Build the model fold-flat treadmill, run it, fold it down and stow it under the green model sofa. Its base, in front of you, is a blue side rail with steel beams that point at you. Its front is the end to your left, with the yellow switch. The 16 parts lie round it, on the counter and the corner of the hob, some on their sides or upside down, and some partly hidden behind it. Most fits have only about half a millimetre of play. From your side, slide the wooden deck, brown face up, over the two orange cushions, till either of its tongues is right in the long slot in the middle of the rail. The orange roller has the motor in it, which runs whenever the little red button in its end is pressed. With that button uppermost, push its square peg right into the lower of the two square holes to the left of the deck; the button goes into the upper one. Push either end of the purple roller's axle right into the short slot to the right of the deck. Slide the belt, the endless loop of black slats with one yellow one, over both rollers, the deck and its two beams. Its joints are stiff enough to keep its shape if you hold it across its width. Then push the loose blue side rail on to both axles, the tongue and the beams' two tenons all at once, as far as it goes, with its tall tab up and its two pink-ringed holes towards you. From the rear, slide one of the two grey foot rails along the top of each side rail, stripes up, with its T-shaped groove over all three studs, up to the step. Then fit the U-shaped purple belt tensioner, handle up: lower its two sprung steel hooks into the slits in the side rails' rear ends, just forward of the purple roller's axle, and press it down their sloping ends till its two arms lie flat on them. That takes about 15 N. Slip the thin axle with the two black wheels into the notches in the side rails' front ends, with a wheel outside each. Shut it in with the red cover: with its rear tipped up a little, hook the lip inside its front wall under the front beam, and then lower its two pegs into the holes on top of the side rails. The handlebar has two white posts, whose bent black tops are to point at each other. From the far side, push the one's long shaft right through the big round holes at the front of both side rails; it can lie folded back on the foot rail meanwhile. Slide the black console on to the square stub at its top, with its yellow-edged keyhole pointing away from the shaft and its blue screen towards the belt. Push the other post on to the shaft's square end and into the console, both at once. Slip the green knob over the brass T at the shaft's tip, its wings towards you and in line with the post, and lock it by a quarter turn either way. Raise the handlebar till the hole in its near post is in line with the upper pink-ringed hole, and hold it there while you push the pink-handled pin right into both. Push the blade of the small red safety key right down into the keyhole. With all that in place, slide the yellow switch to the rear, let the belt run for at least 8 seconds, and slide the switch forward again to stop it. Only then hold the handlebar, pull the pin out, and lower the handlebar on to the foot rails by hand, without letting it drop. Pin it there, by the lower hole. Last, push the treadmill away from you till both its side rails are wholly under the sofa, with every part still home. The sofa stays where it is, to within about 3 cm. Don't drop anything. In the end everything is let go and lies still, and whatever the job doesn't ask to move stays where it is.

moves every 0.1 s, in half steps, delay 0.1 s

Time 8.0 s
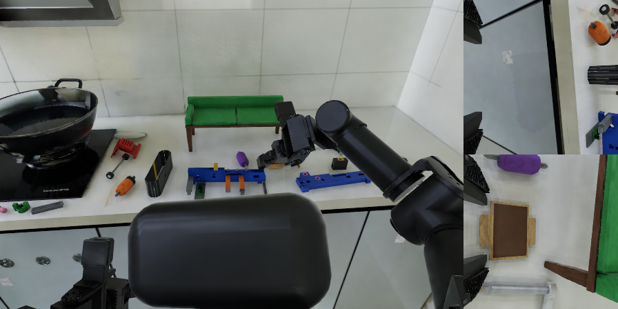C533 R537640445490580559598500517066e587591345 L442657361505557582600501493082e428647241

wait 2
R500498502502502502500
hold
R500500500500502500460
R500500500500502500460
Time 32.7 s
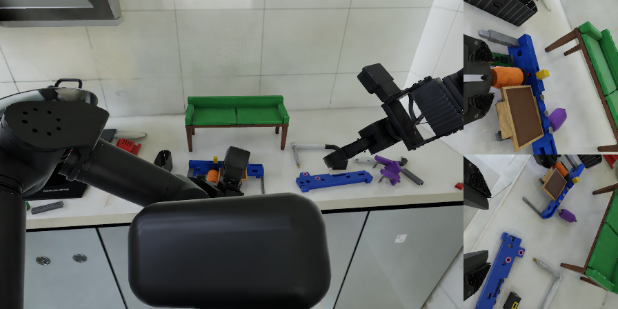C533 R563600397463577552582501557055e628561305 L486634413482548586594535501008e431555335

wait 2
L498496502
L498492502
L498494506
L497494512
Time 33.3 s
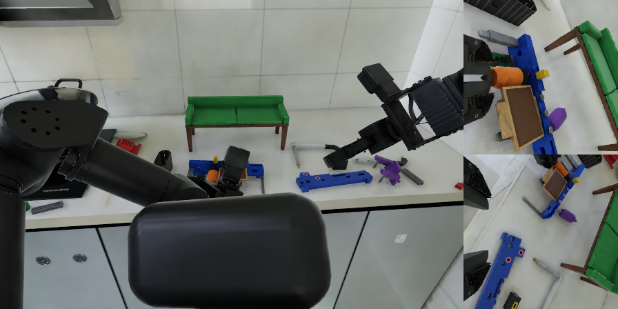C533 R563600397463577552582501557056e628561305 L486634414482548586594535500008e430555334

L497494514500500498492
L500494510e492508500
L500494506e492508500
L500494504
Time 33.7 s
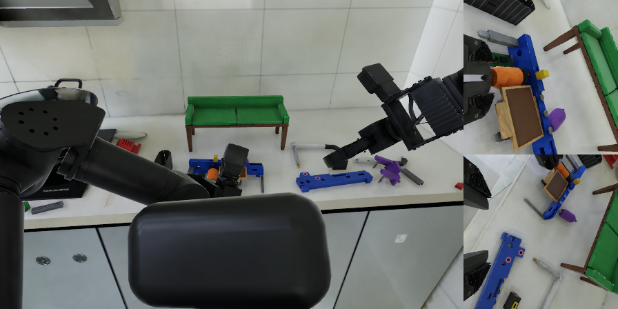C533 R563600397463577552582501557055e628561305 L486634415482549586594535500008e430556334

L500496502
L500496502
L500496502
L500496502
L500496502
L500496502
L500496502
L500496502
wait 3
L500502490
L499504482502500500493
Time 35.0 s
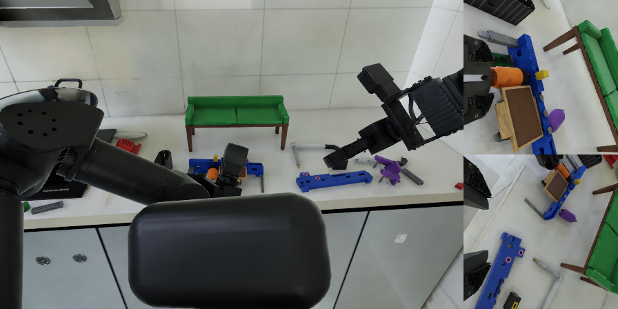C533 R563600397463577552582501557055e628561305 L486634415482548586594534500008e429556334

L501508482
L503510482
L503510480
L503510478
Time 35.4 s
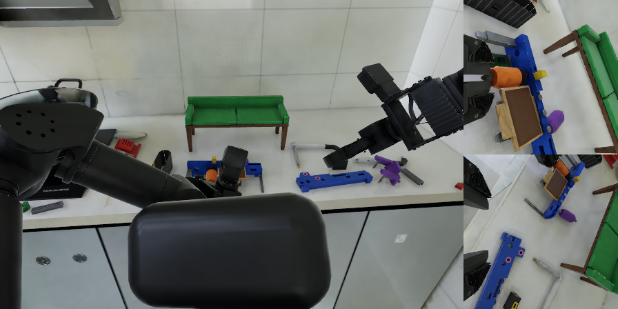C533 R563600397463577552582501557055e628561305 L486633413482547587594534501008e428556334

L503510478
L503510486
L502510494
L502508496
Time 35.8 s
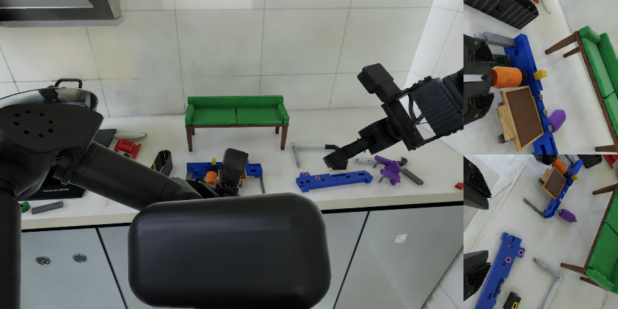C533 R563600397463577552582501557056e628561305 L486633411482547587594534501008e428556334

L502508496
L502510494
L502510494
L502510494
L502510494
L502510494
L500508494
L502508496
L502506496
L502506496
L500506496
L500506496
L502508496
L502508496
L500506496
L500506496
L502506496
L502508496
L500506496
L500506496
L502506496
L502506496
L500506496
L500506496
L502508490502498500492
L505508484502496500492
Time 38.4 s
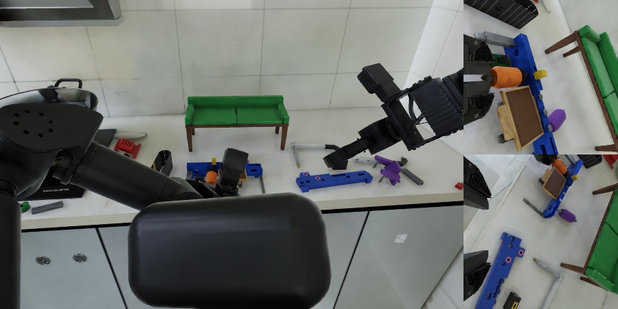C533 R563600397463577552582501557056e628561305 L486634411482546587594534502008e429557335

L507508480502494502492
L507508480502492502492
L507508486
L504506498
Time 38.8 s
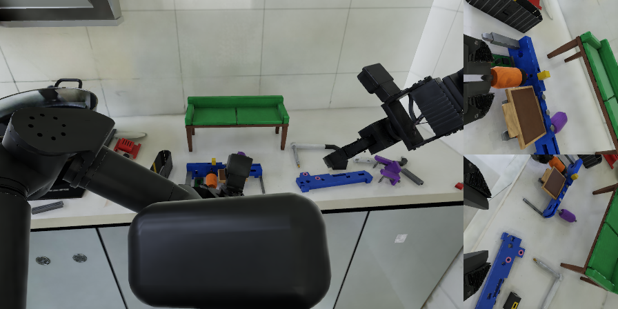C533 R563600397463577552582501557056e628561305 L487635408477544587594535507008e431558336

L500500510
L497500512
L497502512
L497504512
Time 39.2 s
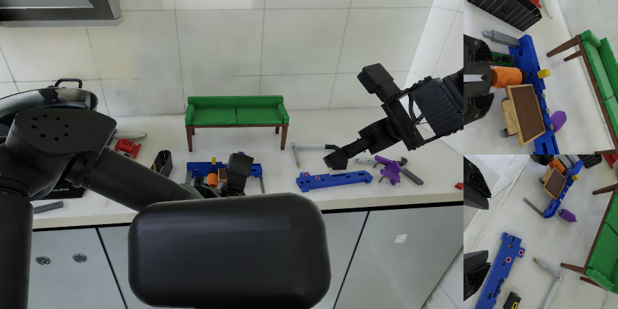C533 R563600397463577552582501557056e628561305 L487634410477544587594534507008e432559336

L498504510
L500502508
L500500510
L498500510
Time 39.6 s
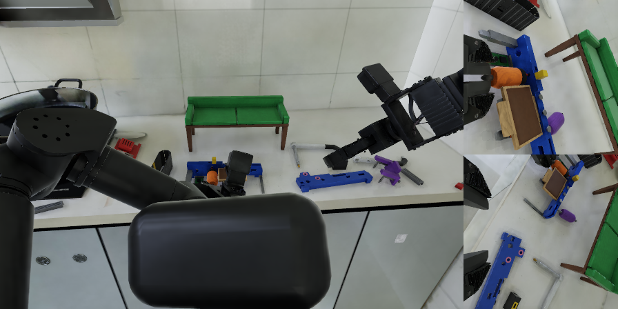C533 R563600397463577552582501557056e628561305 L487634412477544587594535507008e432559336

L498500506
hold
hold
hold
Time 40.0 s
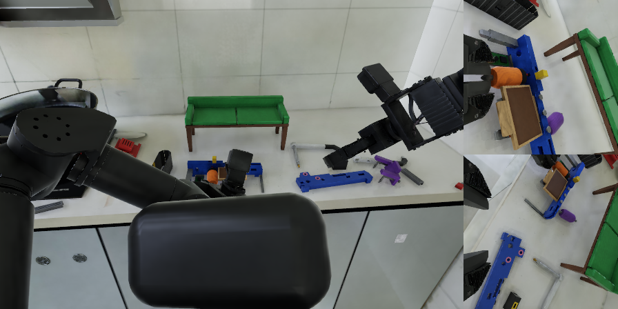C533 R563600397463577552582501557056e628561305 L487634413477545587594535507008e432558336

L500502500
L502502500
L502502504
L500500510498502500492
L499500512
L499500512498504500492
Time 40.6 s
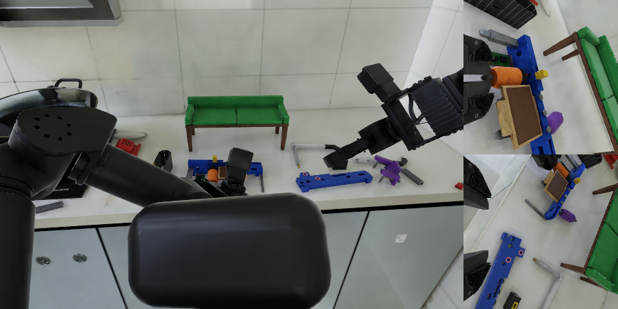C533 R563600397463577552582501557056e628561305 L487634415478545587594535506008e432558336

L500500508
hold
hold
hold
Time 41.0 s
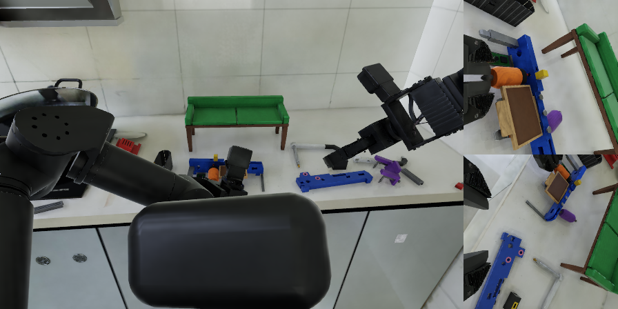C533 R563600397463577552582501557056e628561305 L487634416479546587594535504008e432558336

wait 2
L500502506
L499502512500502500492
L499500514
L499500512498504500492
L500500508e488510499
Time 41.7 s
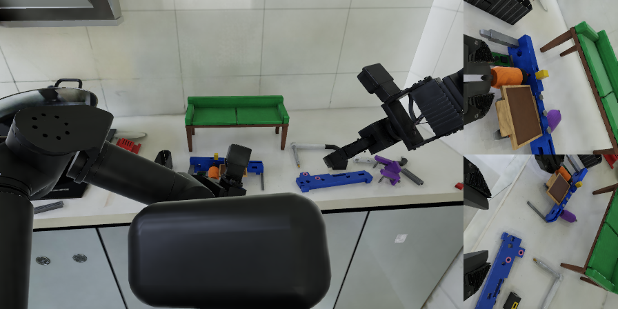C533 R563600397463577552582501557056e628561305 L487634418481546587594535502008e432558336

Le490510502
hold
hold
hold
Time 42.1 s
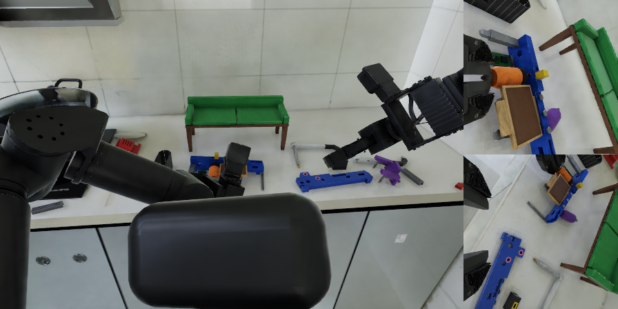C533 R563600397463577552582501557056e628561305 L487634419482547587594535501008e430559335

L496502500502504500492
L492502500502508500492
L490502498500510500492
L490502498500512500492
L494502498500508500492e478506495
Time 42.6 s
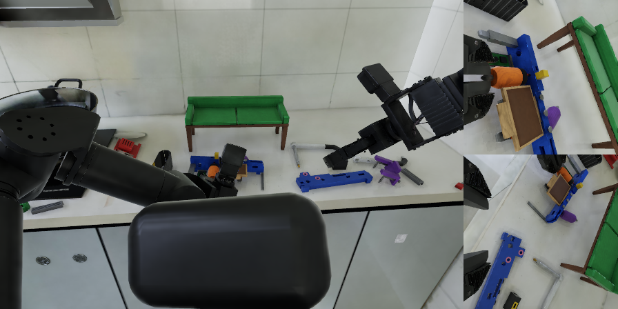C533 R563600397463577552582501557056e628561305 L486634419488546588594534495008e427559335

L496502496e488508497
L500502496
hold
hold
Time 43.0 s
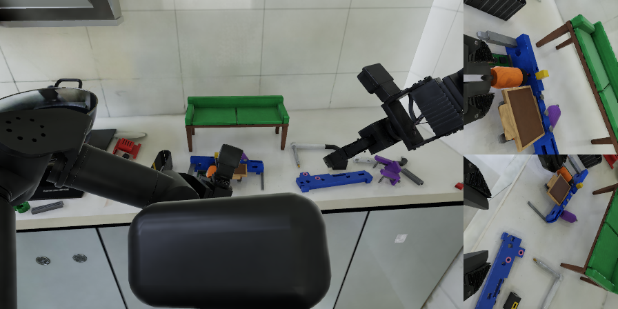C533 R563600397463577552582501557056e628561305 L485634419489546588594534494008e425559334

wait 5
L500502500
L500502502
L500502508
L499500514
L499500516
L499498516
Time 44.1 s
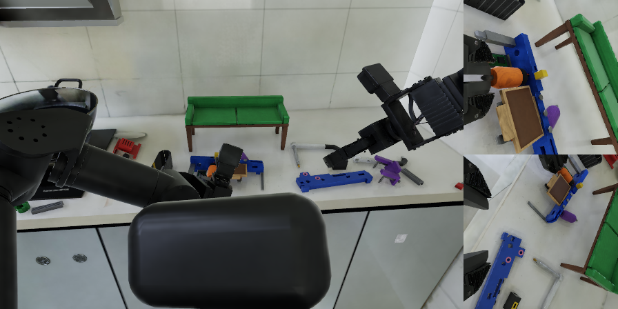C533 R563600397463577552582501557056e628561305 L485634420489546588594534494008e425560334

L499500512e496512502
L500500506e494512502
hold
hold
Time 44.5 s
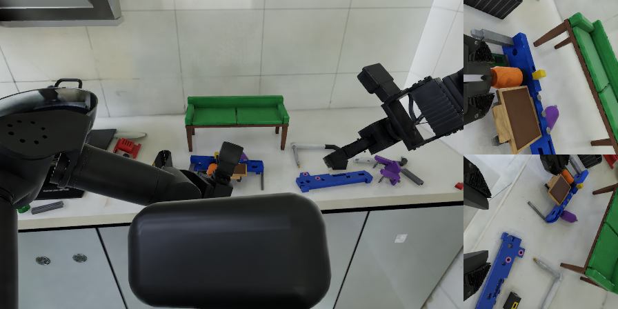C533 R563600397463577552582501557056e628561305 L485634422489546588594534494008e425561334

hold
L498498502
L496496502
L496494504
L498496508
L498496506
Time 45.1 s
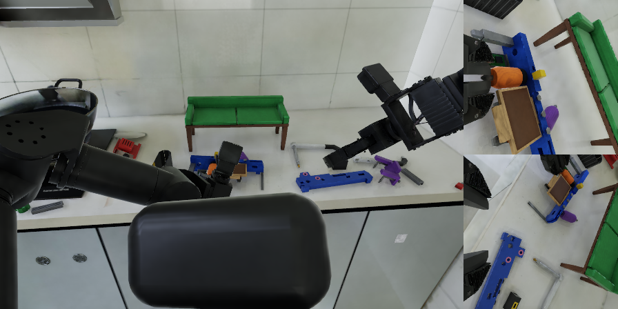C533 R563600397463577552582501557056e628561305 L485634422489546588594534493008e424561334

L498496504
L500496502
L500496502
L498496502e494504500
L498496502e492504498
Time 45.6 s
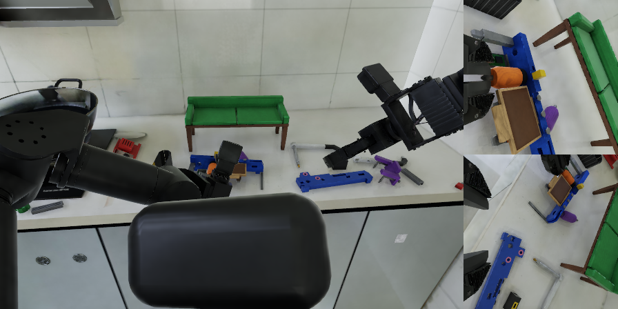C533 R563600397463577552582501557056e628561305 L485634422489546588594534494008e424561334

L500496502
hold
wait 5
L498498502502502500514
L498498502502502500512
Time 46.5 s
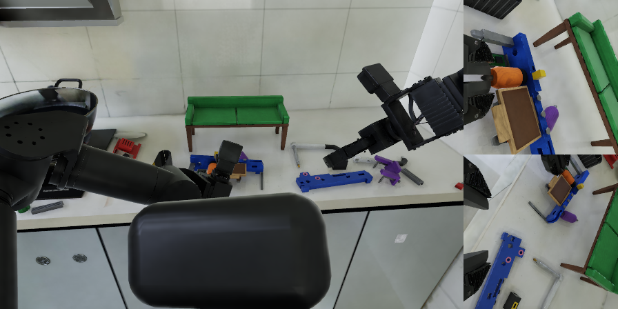C533 R563600397463577552582501557056e628561305 L485634423489546588594535494009e424561334

L500500500500502500510
L504504496
L504504496
L504506496
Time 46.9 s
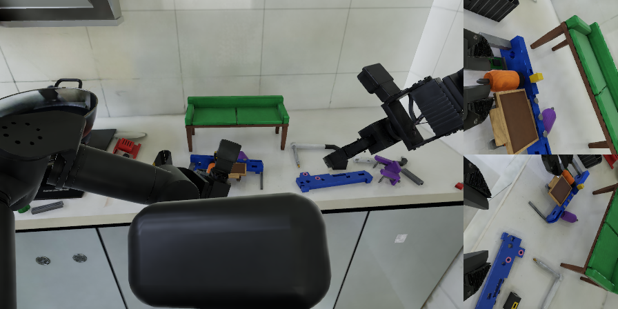C533 R563600397463577552582501557056e628561305 L484633423489545589594535494019e423561334

L504506496
L505502480
L504500466498500498500
L518498463497500488500
L532496469497502480500
L541500474497502472480
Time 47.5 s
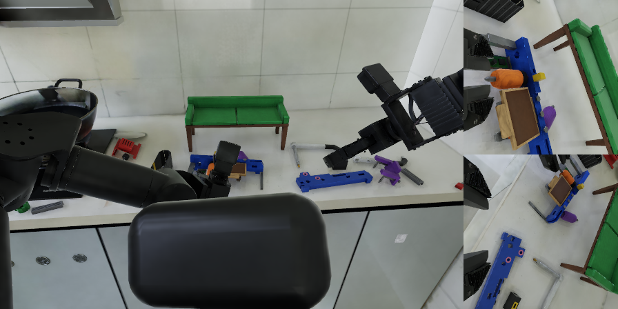C533 R563600397463577552582501557056e628561305 L487631418492546589596528495019e421562333

L543506478497504472480
L531508485497504482487
L525506487497502486500
L527504487499502484500
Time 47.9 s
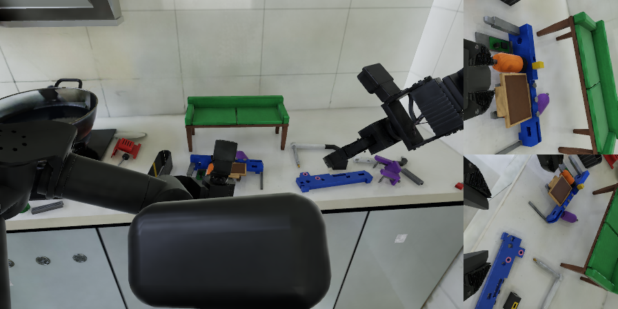C533 R563600397463577552582501557056e628561305 L492630416499546589599513494000e419565333

L527506485497504484500e490526500
L523506487497504488500
L518504491498502492500
L518506497498502492500
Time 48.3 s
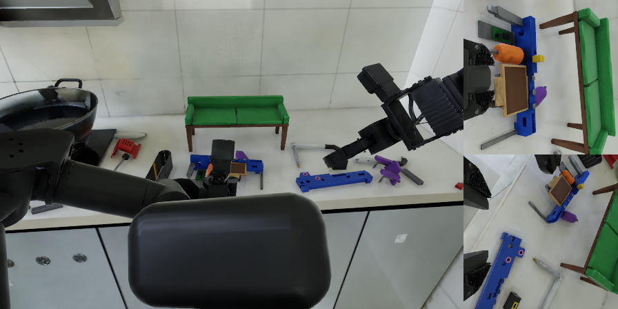C533 R563600397463577552582501557056e628561305 L496630415504546589600504493000e417568333

L516506501498502494500
L514506505498502494500
L512506503
L508508498
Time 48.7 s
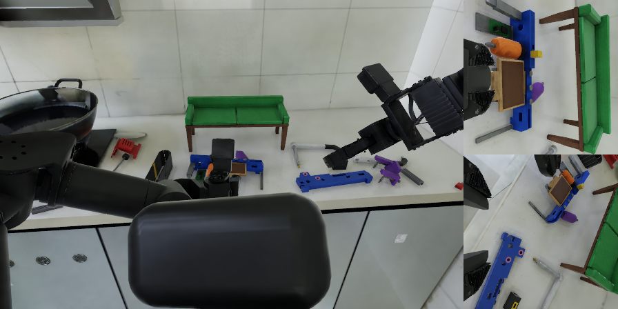C533 R563600397463577552582501557056e628561305 L497630417506546589600501493000e418569333

L506506494
L506506494
L506506494
L506506494
L506506494
L506508494
L504506494
L502504496
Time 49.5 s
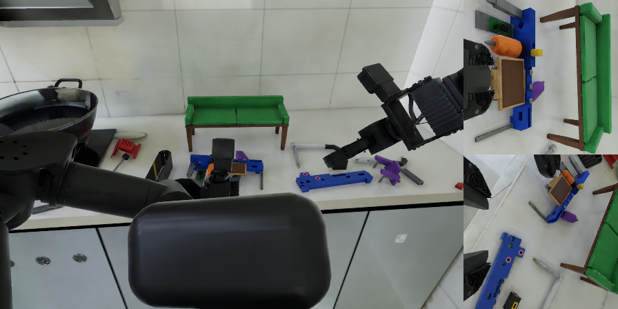C533 R563600397463577552582501557056e628561305 L498630417506546588600500493000e418570333

L502504496
L502504496
L502504496
L502504496
L502504498
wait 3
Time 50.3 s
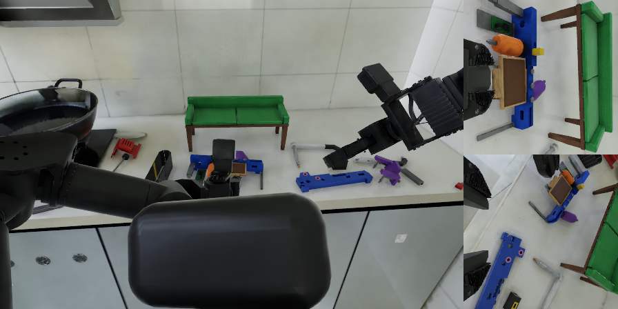C533 R563600397463577552582501557056e628561305 L498631416507547588600500492000e418570333

hold
L500500504
L502500510
L499500516
L499500516
L500500510
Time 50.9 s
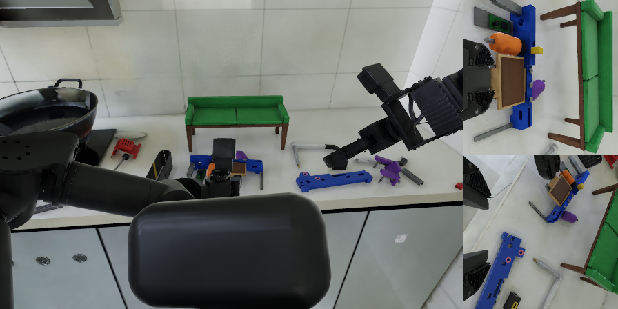C533 R563600397463577552582501557056e628561305 L498631418507547588600500492000e419570334

L500498504
hold
hold
L500498506
L502498508
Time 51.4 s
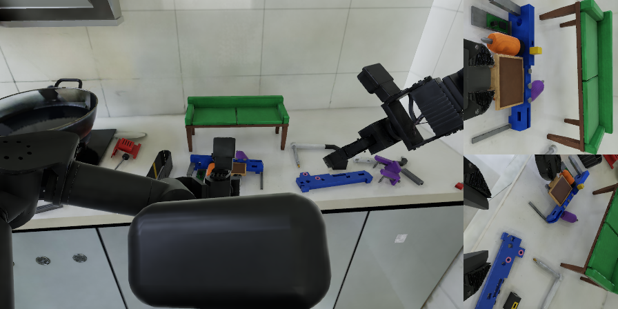C533 R563600397463577552582501557056e628561305 L498631419507547588600500492000e419570334

L500500506
L500500504
hold
hold
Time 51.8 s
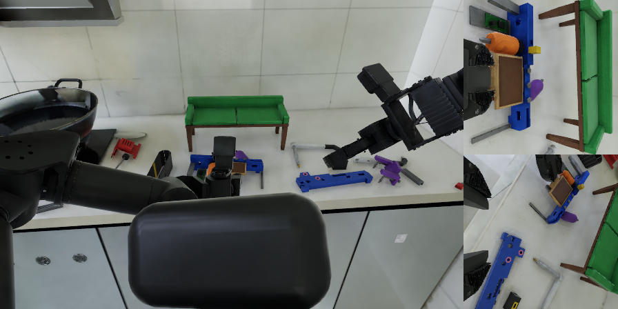C533 R563600397463577552582501557056e628561305 L499631420507547588600500492000e419569334

L499492488
L497484476
L498474458
L498464452
L472470459508500498515
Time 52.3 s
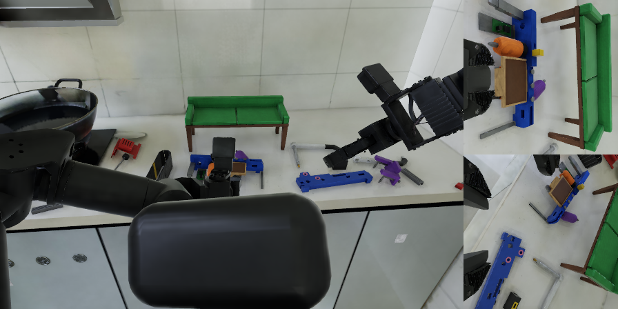C533 R563600397463577552582501557056e628561305 L498628412506547588600501492000e415569332

L445478471516500497515
L443494481512498499512e443522469
L444506499510500500520e449528472
L439510513510500498517
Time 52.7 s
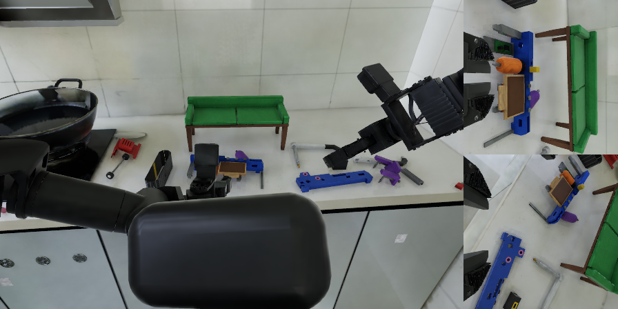C533 R563600397463577552582501557056e628561305 L488624409508538592600500492016e406570327

L427516520510498498512
L451512512506498500505
L457512518506498500508
L461510526508500500507
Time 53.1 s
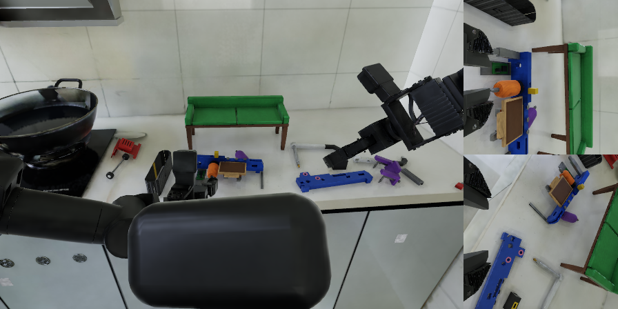C533 R563600397463577552582501557056e628561305 L478627413508533594600500492029e399574322

L453516528508498500505
L465512520506498500500e483524485
L473508515504498500500e487522487
L481504515504500498500
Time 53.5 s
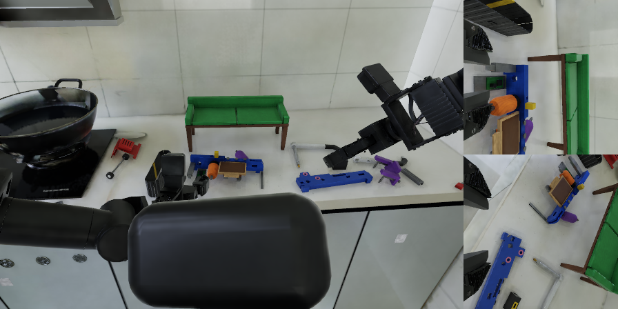C533 R563600397463577552582501557056e628561305 L471630417507530595600500493034e397577320

L489502517
L489504515
L493502514504498500500
L495502514
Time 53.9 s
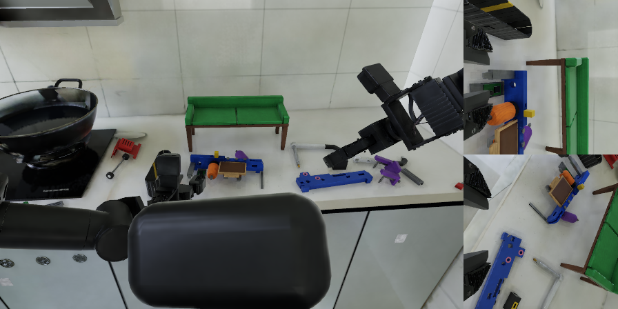C533 R563600397463577552582501557056e628561305 L469630420507528596600500493034e396579319

L495504514
L495502512
L498500506
hold
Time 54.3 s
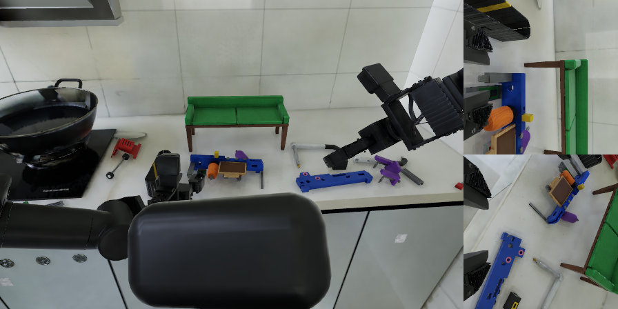C533 R563600397463577552582501557056e628561305 L468631422506527596600500493034e397580320

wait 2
L501504518
L502508534
L502508532
L503506526
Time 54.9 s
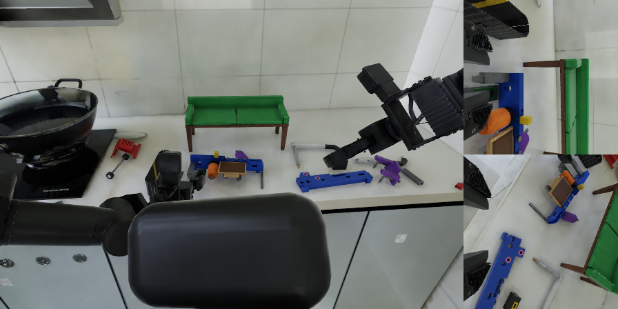C533 R563600397463577552582501557056e628561305 L468632427506527596600500493034e399580322

L503506522
L501506520
L501504516
L499502512
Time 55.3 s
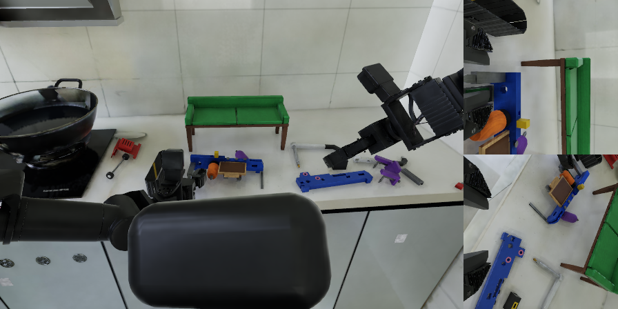C533 R563600397463577552582501557056e628561305 L469634431506527596600500493034e401581324

L501502512
L501504514e504514502
L501504514e504514502
L500502508
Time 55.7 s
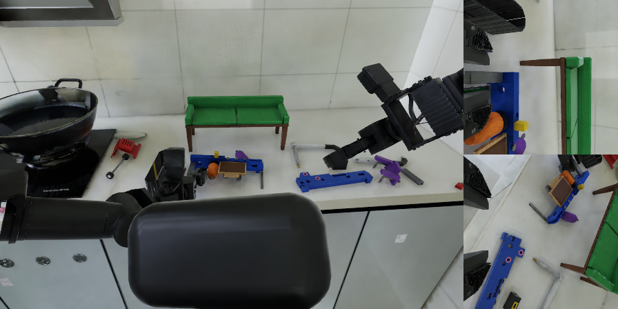C533 R563600397463577552582501557056e628561305 L469634434506527596600500494034e402583324

L500500504502500500465
L502500500502500500465
L502500500502500500475
L500500500500500502484
